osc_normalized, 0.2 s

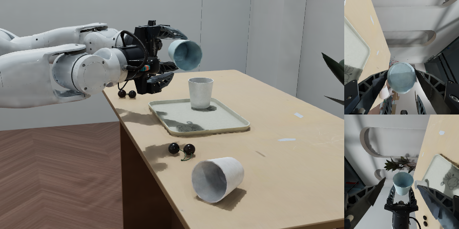R 502 -144 206, 86 51 0, 0 -1 -100, 80. L 551 -42 198, 72 -69 -1, 0 -1 100, 62. Camera 226 -1165 387, 25 92 -30, 97 -26 0

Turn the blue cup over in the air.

[0.000, 0.000, 0.000, 0.000, 0.000, 0.000, -0.99, 0.027, -0.139, 0.033, -0.012, 0.008, 0.001, 0.00]
